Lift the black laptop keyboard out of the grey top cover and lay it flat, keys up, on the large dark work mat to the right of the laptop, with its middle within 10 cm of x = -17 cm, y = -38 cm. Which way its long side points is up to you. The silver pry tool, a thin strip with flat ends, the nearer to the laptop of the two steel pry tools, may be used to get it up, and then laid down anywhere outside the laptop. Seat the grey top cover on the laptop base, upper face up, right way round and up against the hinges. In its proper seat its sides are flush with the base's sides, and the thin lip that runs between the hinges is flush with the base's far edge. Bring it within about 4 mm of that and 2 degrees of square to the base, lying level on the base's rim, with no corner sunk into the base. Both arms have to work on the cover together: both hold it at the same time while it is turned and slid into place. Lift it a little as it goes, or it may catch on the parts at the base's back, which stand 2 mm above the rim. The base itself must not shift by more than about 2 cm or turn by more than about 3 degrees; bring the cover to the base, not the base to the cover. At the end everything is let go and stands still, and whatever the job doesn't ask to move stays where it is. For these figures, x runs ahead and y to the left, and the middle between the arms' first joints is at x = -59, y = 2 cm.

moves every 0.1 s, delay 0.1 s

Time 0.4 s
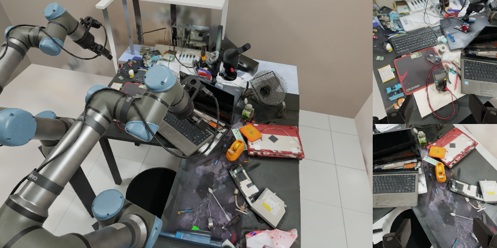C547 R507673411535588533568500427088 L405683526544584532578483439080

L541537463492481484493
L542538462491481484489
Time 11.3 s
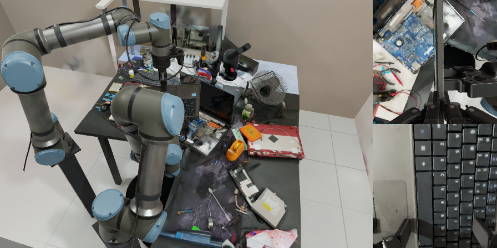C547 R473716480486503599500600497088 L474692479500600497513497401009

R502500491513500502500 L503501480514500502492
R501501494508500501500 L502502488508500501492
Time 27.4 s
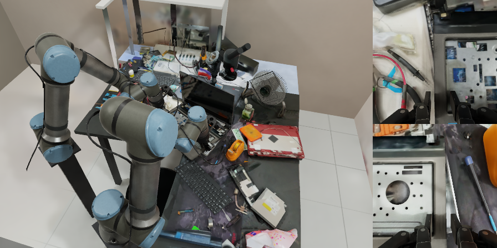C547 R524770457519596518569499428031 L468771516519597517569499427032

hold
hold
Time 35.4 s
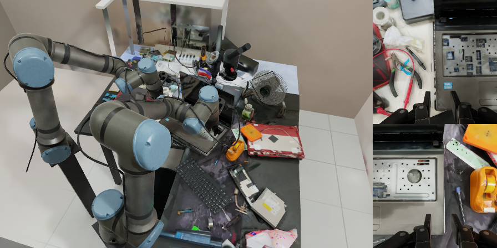C547 R532746462516596521580500440032 L467746511517596520579499439033

hold
hold
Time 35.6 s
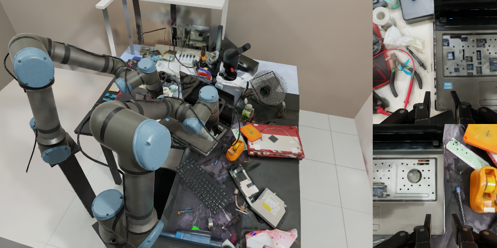C547 R532746462516597521580500440032 L467746511517596520579499439033

hold
hold
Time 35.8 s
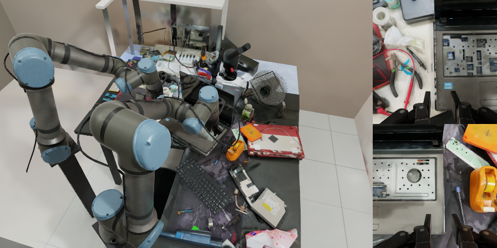C547 R532746462516597521580499440032 L467746511517596520579499439033

hold
hold
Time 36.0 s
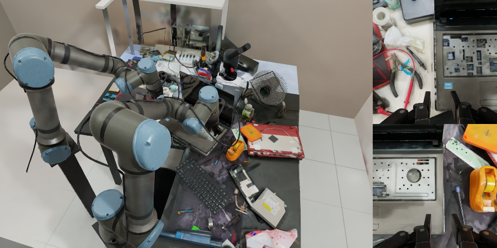C547 R532746462516597521580499440032 L467746512517596520579499439033

hold
hold
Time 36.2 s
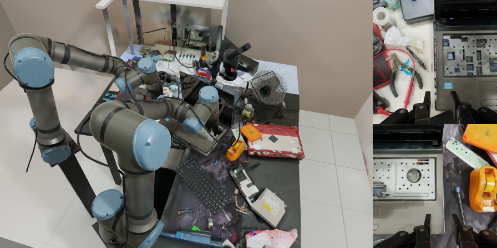C547 R532746462516597521580499440032 L467746511517596520579499439033

hold
hold
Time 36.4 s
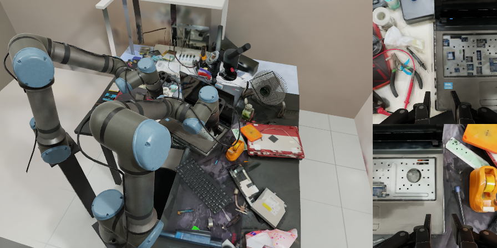C547 R532746462516597521580499440032 L467746511517596520579499439033

done
